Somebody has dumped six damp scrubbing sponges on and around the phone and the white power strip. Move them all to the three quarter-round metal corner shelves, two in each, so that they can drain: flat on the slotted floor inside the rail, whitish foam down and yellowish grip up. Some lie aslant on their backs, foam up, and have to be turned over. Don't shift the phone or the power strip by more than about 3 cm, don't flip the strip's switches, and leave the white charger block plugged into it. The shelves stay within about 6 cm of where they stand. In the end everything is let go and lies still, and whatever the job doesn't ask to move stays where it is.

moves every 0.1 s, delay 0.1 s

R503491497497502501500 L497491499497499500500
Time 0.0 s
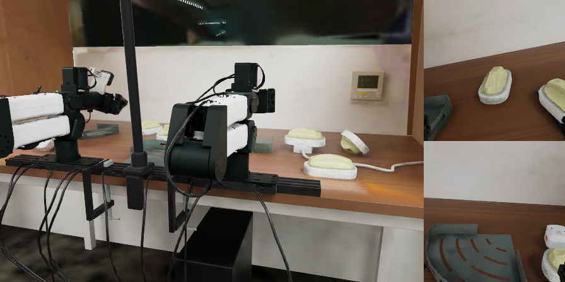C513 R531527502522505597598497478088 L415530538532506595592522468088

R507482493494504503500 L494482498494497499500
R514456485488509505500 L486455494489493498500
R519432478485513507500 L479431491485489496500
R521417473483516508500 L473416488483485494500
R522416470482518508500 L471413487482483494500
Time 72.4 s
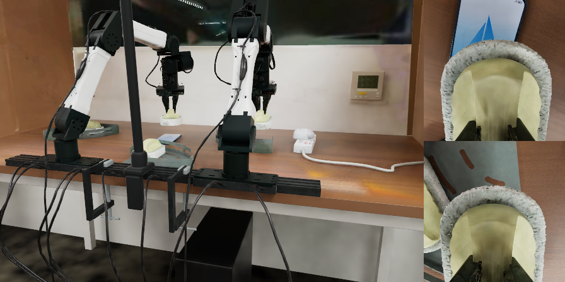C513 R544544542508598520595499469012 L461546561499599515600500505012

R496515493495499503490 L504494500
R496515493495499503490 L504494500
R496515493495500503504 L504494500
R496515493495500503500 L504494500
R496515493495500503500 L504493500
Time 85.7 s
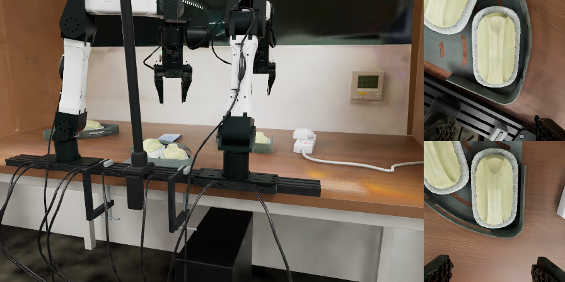C513 R540525531503599515598500481052 L472526484497599515598500521051

L499496499
L499496499
L499495500
L499496500
L500496500
L500496500
L500496500
L500496500
L500496500
L499496500
L499497500
L499498500
hold
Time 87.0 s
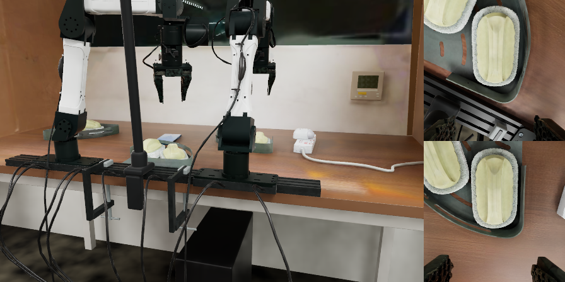C513 R540525531503599515598500481052 L472526484498599515598499521051

hold
hold
hold
hold
hold
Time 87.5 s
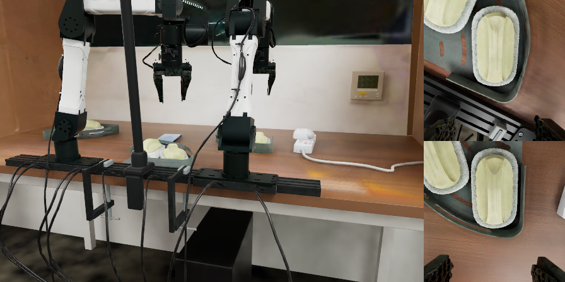C513 R540525531503599515598500481052 L472525484498599515598499521051

hold
hold
hold
hold
hold
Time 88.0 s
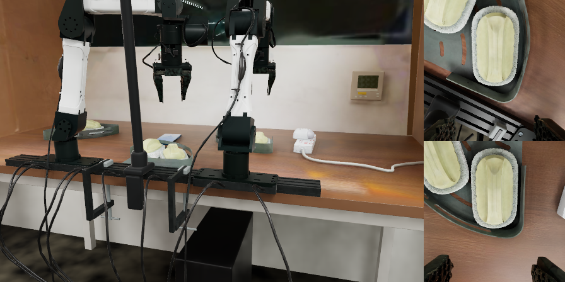C513 R540525531503599515598500481052 L472525484498599515598499521051

hold
hold
hold
hold
hold
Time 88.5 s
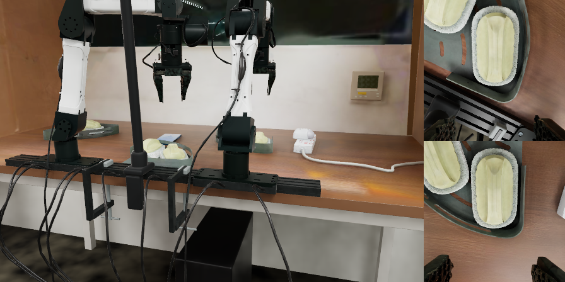C513 R540525531503599515598500481052 L472525484498599515598499521051

done
